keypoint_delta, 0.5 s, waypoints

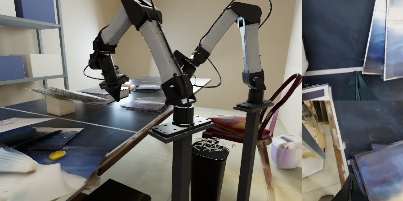R 69 189 780, -55 73 -41, -76 -22 62, 0. L -154 191 854, 22 96 15, 91 -14 -40, 0. Camera 230, 0 23 97, 100 0 0

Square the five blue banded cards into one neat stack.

R498496499497496497497495497 L501500506502499499502499500
